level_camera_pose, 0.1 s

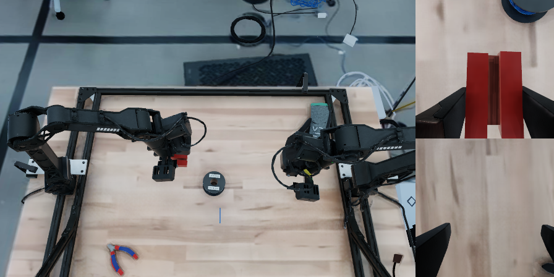R 257 905 307, -32 95 1, 4 0 100, 79. L -79 961 371, 31 95 -3, -5 -1 -100, 42. Camera 1043, 2 91 42, 100 -2 0
R564726327468595501504500600079 L480740343531595497495499400042

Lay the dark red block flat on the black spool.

R564726327468595501504500600080 L493740333532595498499499400000
